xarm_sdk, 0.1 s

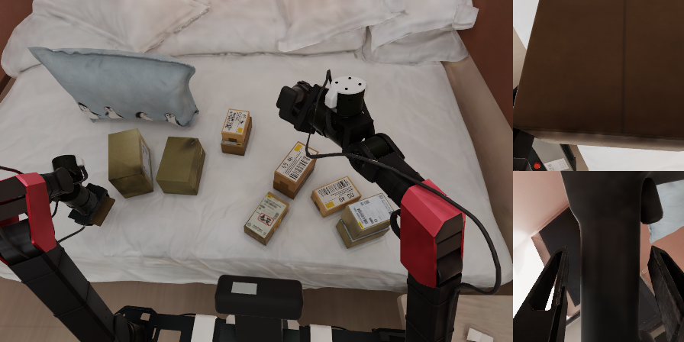R 507 -48 430, 81 51 -27, -50 37 -79, 44. L 315 499 133, 18 16 -97, 95 -27 13, 79. Camera 3 -6 919, 52 6 -85, 8 -100 -2
right.set_servo_cartesian([506.9, -47.9, 430.5, -109.3, 33.7, -68.6])
right.set_gripper_position(371)
left.set_servo_cartesian([315.3, 499.2, 133.0, 172.2, -11.5, 76.0])
left.set_gripper_position(666)

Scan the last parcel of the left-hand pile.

right.set_servo_cartesian([506.7, -47.7, 430.7, -109.3, 33.7, -68.6])
right.set_gripper_position(0)
left.set_servo_cartesian([315.3, 465.5, 144.2, 174.0, -4.5, 79.3])
left.set_gripper_position(333)
